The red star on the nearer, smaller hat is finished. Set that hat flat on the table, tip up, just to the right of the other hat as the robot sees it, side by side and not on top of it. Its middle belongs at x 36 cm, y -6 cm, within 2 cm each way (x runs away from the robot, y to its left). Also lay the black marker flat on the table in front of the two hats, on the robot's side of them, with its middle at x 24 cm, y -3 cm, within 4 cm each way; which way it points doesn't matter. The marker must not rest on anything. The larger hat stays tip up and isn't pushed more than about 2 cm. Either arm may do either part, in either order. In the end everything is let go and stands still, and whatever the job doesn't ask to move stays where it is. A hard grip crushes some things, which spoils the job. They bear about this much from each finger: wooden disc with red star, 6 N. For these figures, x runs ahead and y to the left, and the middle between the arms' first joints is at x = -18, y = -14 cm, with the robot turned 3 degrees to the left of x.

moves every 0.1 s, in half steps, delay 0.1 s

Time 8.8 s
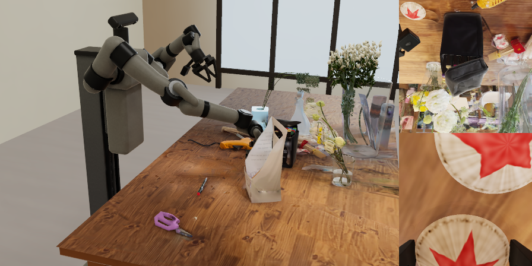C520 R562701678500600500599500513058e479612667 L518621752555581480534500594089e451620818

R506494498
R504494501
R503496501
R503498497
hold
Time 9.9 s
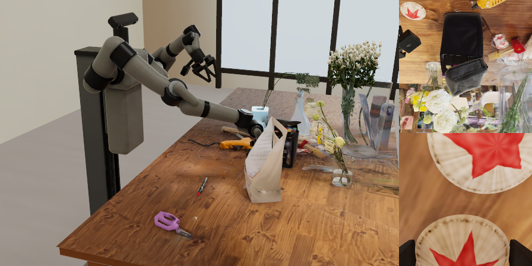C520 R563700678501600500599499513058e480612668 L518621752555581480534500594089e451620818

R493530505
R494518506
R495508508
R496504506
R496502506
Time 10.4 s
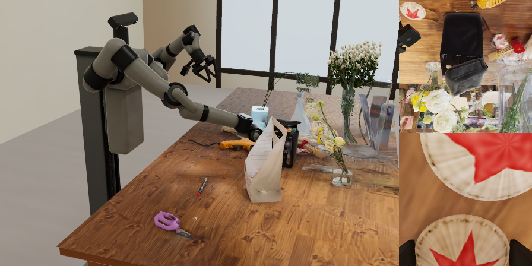C520 R563704677501600500599499513058e480616669 L518621752555581480534500594089e451620818

R496504506
R498502505
R497504503
R496504501
R496504501
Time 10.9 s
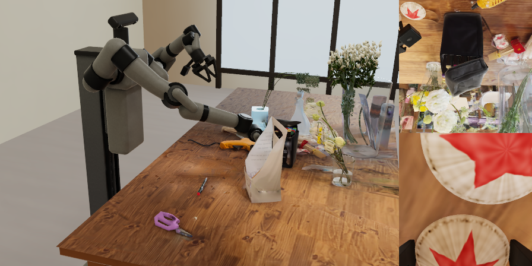C520 R563704678501600500599499513058e480616669 L518621752555581480534500594089e451620818

R496504501
R498502507
R498502511
R500502517
R499502522
R499502520
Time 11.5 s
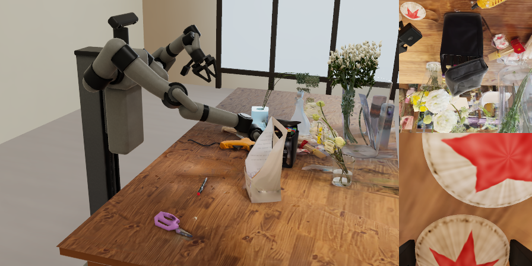C520 R563704678501600499599499513058e480616669 L518621752555581480534500594089e451620818

R499502515
R499502515
R500502513
R501502515
R498502513
R498502513
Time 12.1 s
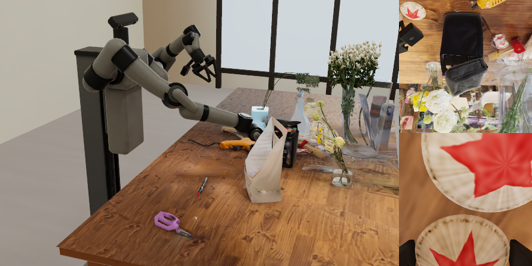C520 R563704679500600499599500513058e480616670 L518621752555581480534500594089e451620818

R499502509
hold
hold
R503500501500502500514
R501500502500502500514
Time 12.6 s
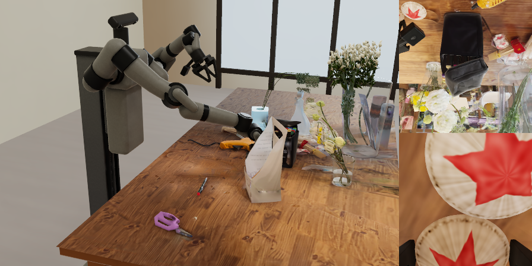C520 R563704681500600500599500513060e480616670 L518621752555581480534500594089e451620818

R499482503500500500509
R499464496
R487444481496506499500
R475430466494510496500
R439446467494512496500
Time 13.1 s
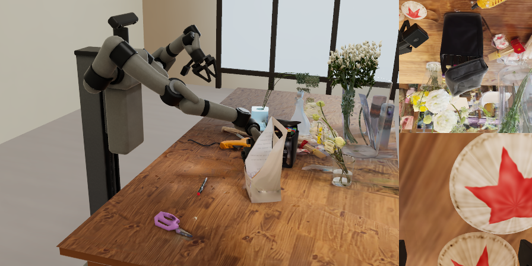C520 R558700686498600503599502513070e478611665 L518621752555581480534500594089e451620818

R412468462494518496500
R388488460493522498500
R382492462495524498500
R390488442497524497500
R401486419497526497500
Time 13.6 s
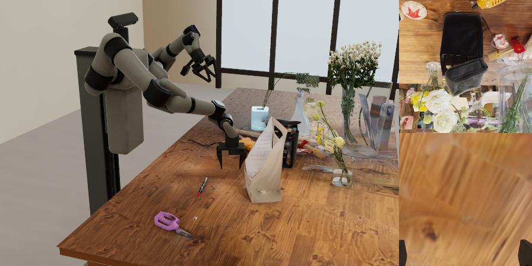C520 R531696684498600502600502499070e465605641 L518621752555581480534500594089e451620818

R414490393495526498500
R421492388493522498500
R438494410494516496500
R449498425497512497500
R473504448497508497500
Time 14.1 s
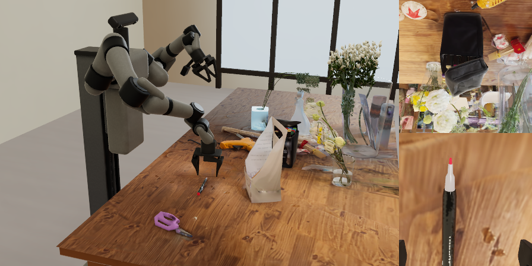C520 R509695666498600501599502483070e449601626 L518621752555581480534500594089e451620818

R485512465497504497500
R499506485
R509496495
R512490491
R512490491
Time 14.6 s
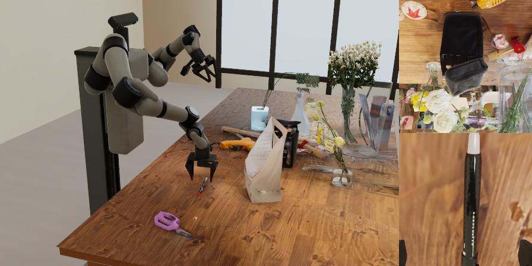C520 R505698661498600501598502480070e445600623 L518621752555581480534500594089e451620818

R512490491
R512492491
R510494492
R507494495
R506496498
R504496499
hold
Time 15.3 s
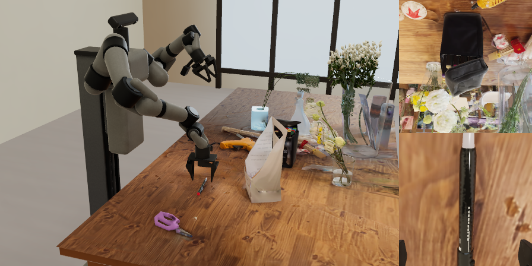C520 R506698660499600500598501480070e445600623 L518621752555581480534500594089e451620818

hold
hold
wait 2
R503512501500502500470
R504526505500502500470
R502534506500502500481
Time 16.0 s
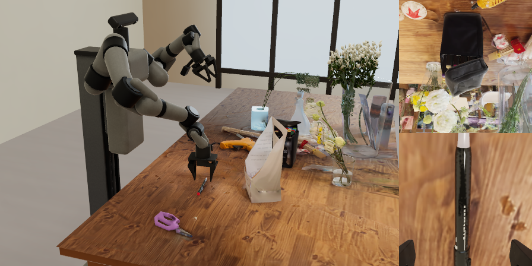C520 R507698660500600500598500480050e445600623 L518621752555581480534500594089e451620818

R494536513
R497526510
R498520507
R499514509
R499508509
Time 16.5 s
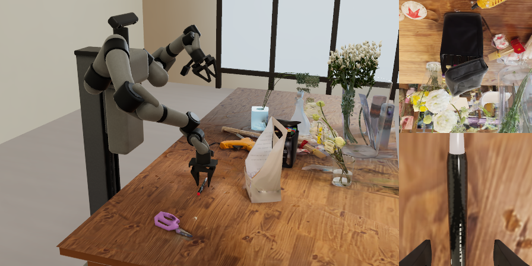C520 R506703660500600499598500479039e446604624 L518621752555581480534500594089e451620818

R499506509
R500504506
R501504508
R498504507
R498504507
R499502503
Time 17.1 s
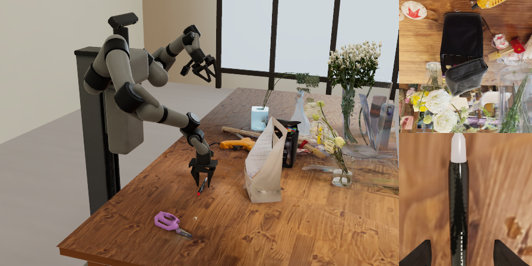C520 R506704660500600500598500479039e446605624 L518621752555581480534500594089e451620818

hold
hold
hold
R500500500501500502461
R500500500501500502461
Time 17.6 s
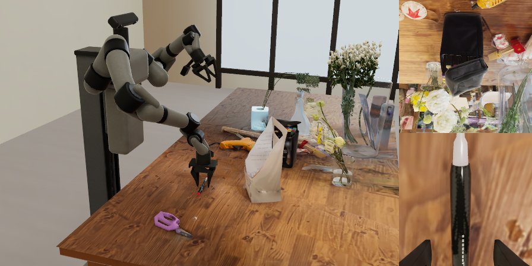C520 R506704661500600500598500479032e446605624 L518621752555581480534500594089e451620818

R500500500500500500474
R500500500500500500490
R498500501500500500490
R498500501500500500490
R500482500
R500462500
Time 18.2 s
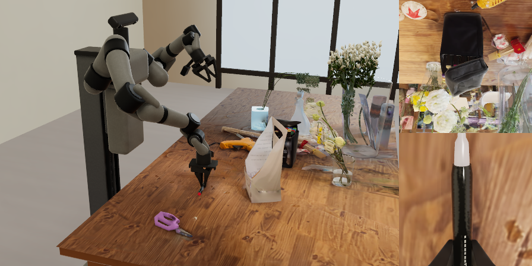C520 R507704661500600500598500480010e446605624 L518621752555581480534500594089e451620818

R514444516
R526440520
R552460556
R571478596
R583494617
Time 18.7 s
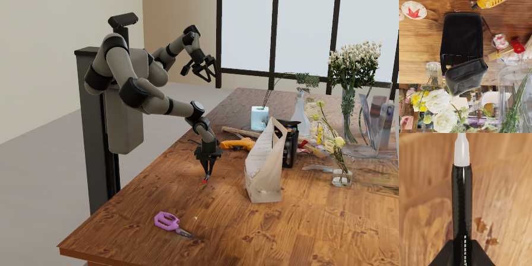C520 R514694668500600500598500479010e452602628 L518621752555581480534500594089e451620818

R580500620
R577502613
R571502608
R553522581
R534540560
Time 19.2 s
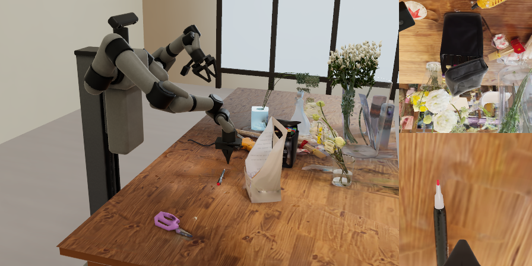C520 R534694694501600500598499480000e470609647 L518621752555581480534500594089e451620818

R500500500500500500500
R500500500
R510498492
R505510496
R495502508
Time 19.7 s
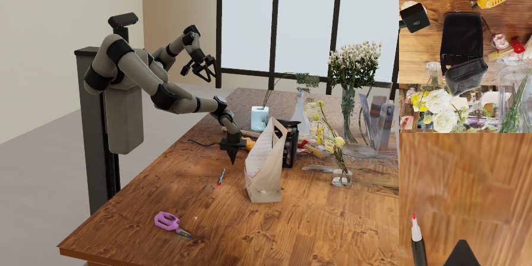C520 R537697696501600499598499479000e472611653 L518621752555581480534500594089e451620818

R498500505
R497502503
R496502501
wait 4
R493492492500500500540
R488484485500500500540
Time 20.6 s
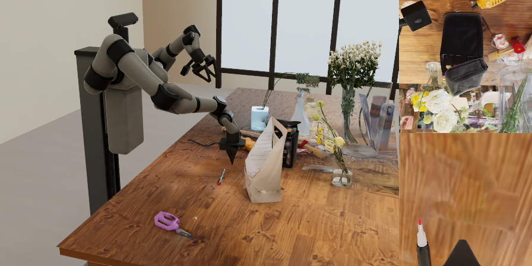C520 R536696698501600500598499480004e472612652 L518621752555581480534500594089e451620818

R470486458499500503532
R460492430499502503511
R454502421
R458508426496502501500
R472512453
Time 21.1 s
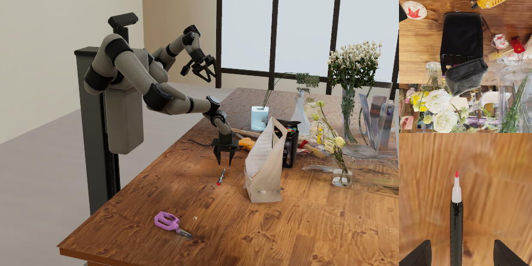C520 R527695689499600501598501481039e467609643 L518621752555581480534500594089e451620818

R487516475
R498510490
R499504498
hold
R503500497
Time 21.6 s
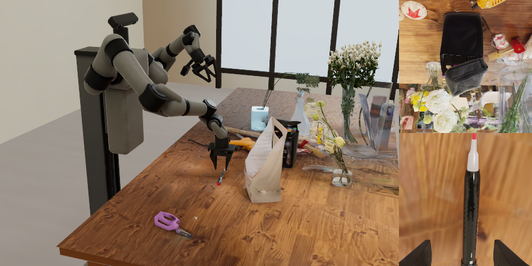C520 R524697684499600500598501481039e464609640 L518621752555581480534500594089e451620818

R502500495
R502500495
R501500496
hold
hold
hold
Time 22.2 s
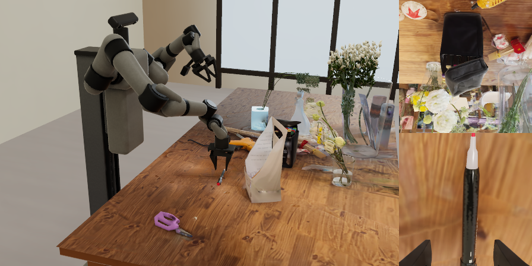C520 R524697684499600500598501481039e464609639 L518621752555581480534500594089e451620818

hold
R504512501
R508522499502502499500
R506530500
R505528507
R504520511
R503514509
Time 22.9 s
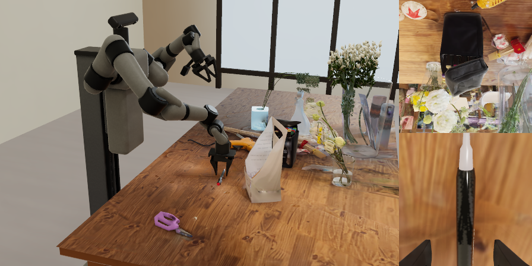C520 R525703683499600500598501480039e463612640 L518621752555581480534500594089e451620818

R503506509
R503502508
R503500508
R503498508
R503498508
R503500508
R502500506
